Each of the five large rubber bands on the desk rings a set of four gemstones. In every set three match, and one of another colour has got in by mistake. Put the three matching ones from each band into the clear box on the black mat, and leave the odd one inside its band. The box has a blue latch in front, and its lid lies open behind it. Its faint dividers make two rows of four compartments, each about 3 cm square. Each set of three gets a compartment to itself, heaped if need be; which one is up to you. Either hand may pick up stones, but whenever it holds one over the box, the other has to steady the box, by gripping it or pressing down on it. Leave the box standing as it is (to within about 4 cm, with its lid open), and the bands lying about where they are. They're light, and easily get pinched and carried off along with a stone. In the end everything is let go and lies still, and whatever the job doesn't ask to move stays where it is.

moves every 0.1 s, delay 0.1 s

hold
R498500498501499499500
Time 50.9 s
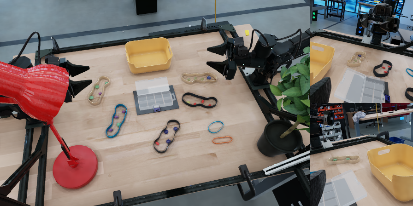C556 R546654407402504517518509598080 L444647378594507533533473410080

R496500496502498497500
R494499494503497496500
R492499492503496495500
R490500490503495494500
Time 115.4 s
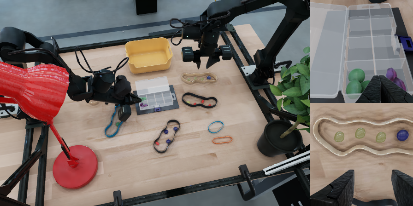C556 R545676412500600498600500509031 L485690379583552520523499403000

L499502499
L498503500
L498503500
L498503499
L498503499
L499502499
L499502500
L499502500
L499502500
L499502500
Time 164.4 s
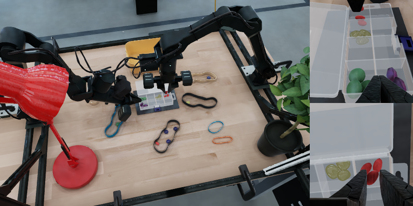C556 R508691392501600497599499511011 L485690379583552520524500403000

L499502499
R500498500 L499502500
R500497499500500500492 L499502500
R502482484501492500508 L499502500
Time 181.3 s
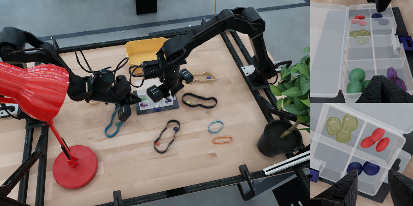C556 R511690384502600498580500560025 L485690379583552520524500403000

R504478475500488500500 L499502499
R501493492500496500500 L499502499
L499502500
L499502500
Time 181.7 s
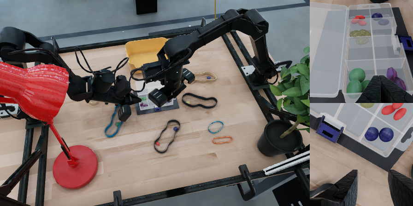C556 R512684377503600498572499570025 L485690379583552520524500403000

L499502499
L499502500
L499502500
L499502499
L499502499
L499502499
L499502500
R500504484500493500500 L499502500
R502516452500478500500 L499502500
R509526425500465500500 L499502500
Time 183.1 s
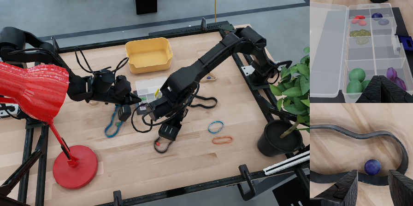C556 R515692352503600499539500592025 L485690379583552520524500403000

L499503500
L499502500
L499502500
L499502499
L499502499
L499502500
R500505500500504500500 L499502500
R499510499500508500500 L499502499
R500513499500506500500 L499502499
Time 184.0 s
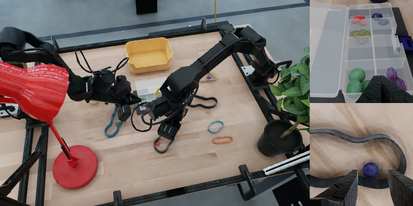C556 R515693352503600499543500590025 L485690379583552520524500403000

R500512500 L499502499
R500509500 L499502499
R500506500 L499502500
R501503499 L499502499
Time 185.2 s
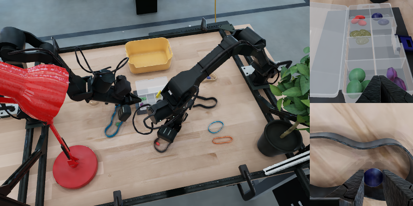C556 R516694351502600499546500589015 L485690379583552520524500403000

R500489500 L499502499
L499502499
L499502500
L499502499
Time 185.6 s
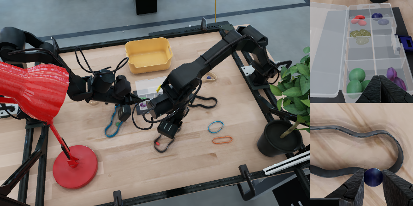C556 R516688351503600499546499589015 L485690379583552520524500403000

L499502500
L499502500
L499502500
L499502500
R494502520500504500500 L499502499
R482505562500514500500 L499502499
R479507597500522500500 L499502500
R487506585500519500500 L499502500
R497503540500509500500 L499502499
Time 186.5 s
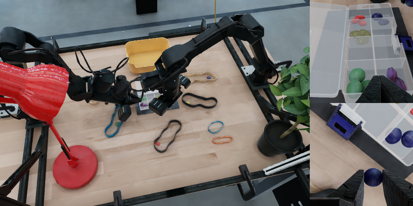C556 R510690377503600499563499577015 L485690379583552520524500403000

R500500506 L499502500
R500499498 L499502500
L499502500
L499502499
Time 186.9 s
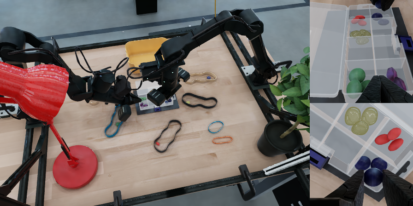C556 R510691383503600499566499575015 L485690379583552520524500403000

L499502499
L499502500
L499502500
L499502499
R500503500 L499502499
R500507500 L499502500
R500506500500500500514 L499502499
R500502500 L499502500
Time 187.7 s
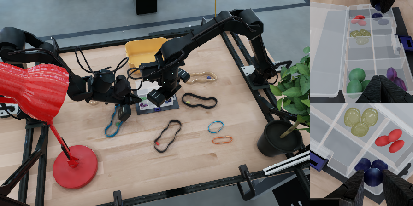C556 R510692383502600499566499575017 L485690379583552520524500403000

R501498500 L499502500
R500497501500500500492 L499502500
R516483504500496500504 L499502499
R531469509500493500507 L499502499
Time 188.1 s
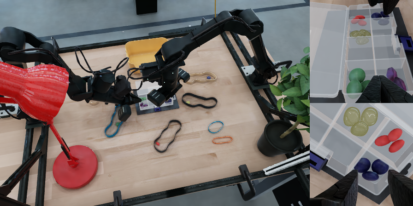C556 R511691383502600498566500575025 L485690379583552520524500403000

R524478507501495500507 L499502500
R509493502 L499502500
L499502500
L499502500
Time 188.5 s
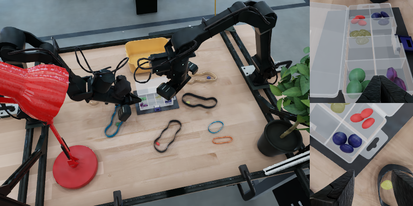C556 R518684385502600499561499579031 L485690379583552520524500403000

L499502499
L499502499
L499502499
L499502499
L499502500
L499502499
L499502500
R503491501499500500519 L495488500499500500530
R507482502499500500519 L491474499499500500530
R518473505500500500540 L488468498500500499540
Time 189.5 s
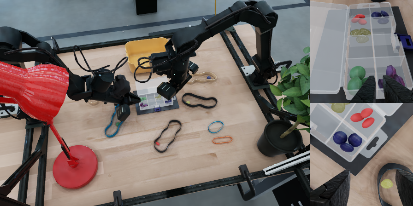C556 R518682385502600499562500579043 L483688379582554520524500403016

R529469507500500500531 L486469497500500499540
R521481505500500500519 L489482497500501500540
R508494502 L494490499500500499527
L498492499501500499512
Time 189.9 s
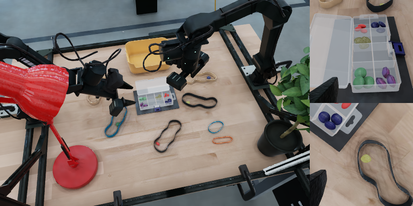C556 R526672387502600499562500579079 L478680378582554520524499403072

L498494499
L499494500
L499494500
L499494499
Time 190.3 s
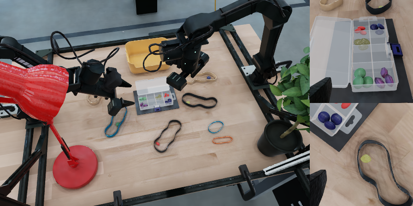C556 R526672387502600499562500579079 L477678378582554520524500403079

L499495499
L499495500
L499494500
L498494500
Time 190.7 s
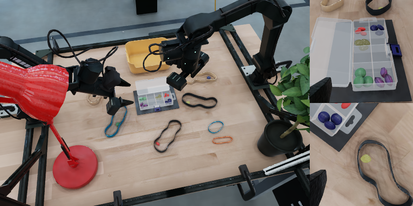C556 R526672387502600499562500579079 L476676378582554520524500403079

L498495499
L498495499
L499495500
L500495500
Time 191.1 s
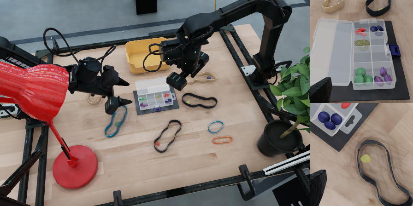C556 R526672387502600499562500579079 L475675378582554520523500403079

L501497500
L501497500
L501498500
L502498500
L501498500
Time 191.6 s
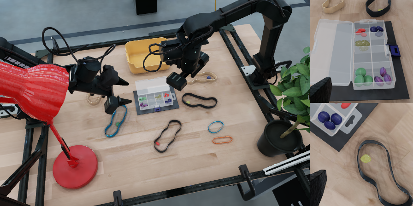C556 R526672387502600499562500579079 L475674378582554520523500403079

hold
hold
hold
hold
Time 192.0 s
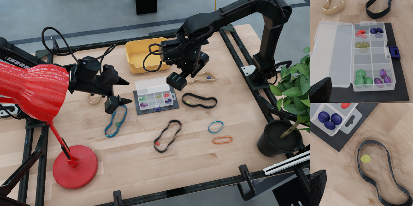C556 R526672387502600499562500579079 L475674378582553520523500403079

hold
hold
hold
hold
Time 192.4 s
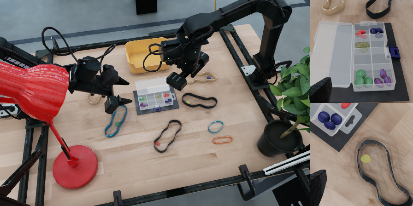C556 R526672387502600499562500579079 L475674378582553520523500403079

hold
hold
hold
hold
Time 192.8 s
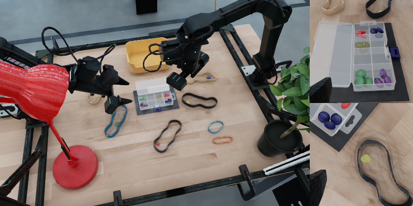C556 R526672387502600499562500579079 L475674378582553520523500403079

hold
hold
hold
hold
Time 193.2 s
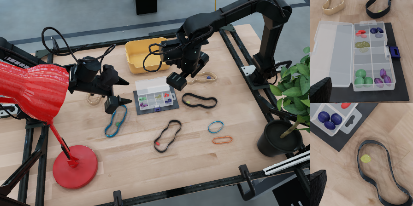C556 R526672387502600499562500579079 L475674378582553520523500403079

done
